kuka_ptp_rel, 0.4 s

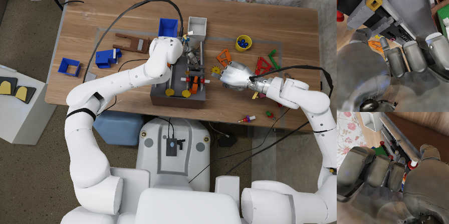R joints -63 -69 7 -122 -43 43 18, 435 -153 210, 40 6 -92, -56 -77 -30, 41, tips -65 -135 237, -61 -187 238, -29 -143 139, -8 -144 134, 11 -149 126. L joints 3 33 62 -118 26 57 -57, 501 -47 194, -35 -21 -91, 93 3 -37, 22, tips -62 151 219, -61 181 220, -33 153 124, -12 156 120, 8 161 112. Camera 107 43 1037, 20 2 -98, 8 -100 0

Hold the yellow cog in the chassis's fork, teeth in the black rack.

R: PTP_REL {A1 -8.57, A2 9.01, A3 4.37, A4 0.05, A5 -0.64, A6 -8.32, A7 2.37}
R: GRIP(49.0)
R: SET_thumb({thumb_x -1.3, thumb_y 2.5, thumb_z 0.3})
R: SET_index({index_x -1.2, index_y -3.2, index_z 0.4})
L: PTP_REL {A1 0.00, A2 -0.06, A3 0.07, A4 0.03, A5 0.01, A6 0.05, A7 0.09}
L: GRIP(24.1)
